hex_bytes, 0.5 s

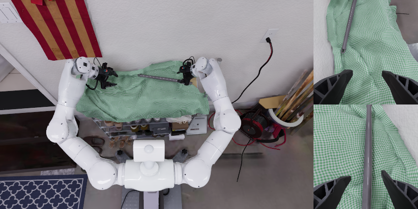R 150 979 711, -47 82 32, 12 -30 95, 55. L -237 901 627, 54 81 25, -3 31 -95, 56. Camera 880, 1 89 46, 100 -1 0

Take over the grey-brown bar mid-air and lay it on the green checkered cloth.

done
